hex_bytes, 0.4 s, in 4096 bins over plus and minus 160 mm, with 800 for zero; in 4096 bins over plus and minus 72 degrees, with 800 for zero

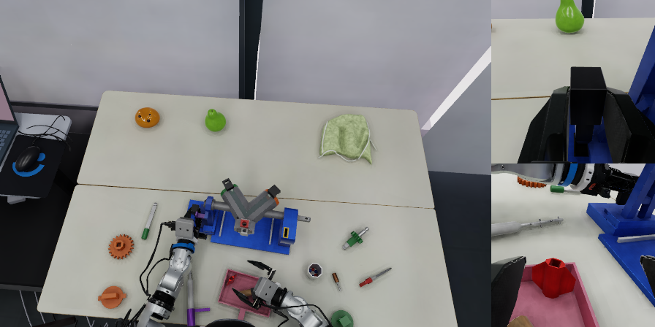R -6 1038 191, -84 17 51, 49 -16 86, 81. L -151 1030 383, 16 13 98, 99 0 -16, 20. Camera 1109, 0 88 47, 100 0 0

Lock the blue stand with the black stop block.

80080080080080080000079F7FB811800800800FFF
